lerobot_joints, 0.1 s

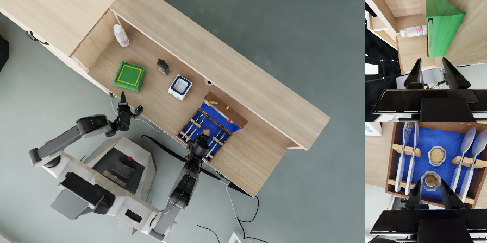R joints 5 126 -59 -22 4 1, 457 -285 82, 59 12 -80, 9 -99 -9, 39. L joints -34 155 -64 -76 67 79, 461 187 76, 81 55 -21, -23 -4 -97, 49. Camera 355 -239 1499, 10 6 -99, 51 -86 0
{"right_j1.pos": 4.6, "right_j2.pos": 125.9, "right_j3.pos": -58.5, "right_j4.pos": -21.5, "right_j5.pos": 3.9, "right_j6.pos": 0.8, "right_grip.pos": 37, "left_j1.pos": -34.0, "left_j2.pos": 154.6, "left_j3.pos": -64.4, "left_j4.pos": -75.5, "left_j5.pos": 67.1, "left_j6.pos": 78.6, "left_grip.pos": 46}

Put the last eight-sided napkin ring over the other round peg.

{"right_j1.pos": 4.5, "right_j2.pos": 126.7, "right_j3.pos": -58.2, "right_j4.pos": -22.3, "right_j5.pos": 3.7, "right_j6.pos": 0.7, "right_grip.pos": 0, "left_j1.pos": -34.0, "left_j2.pos": 154.6, "left_j3.pos": -64.4, "left_j4.pos": -75.5, "left_j5.pos": 67.1, "left_j6.pos": 78.6, "left_grip.pos": 47}
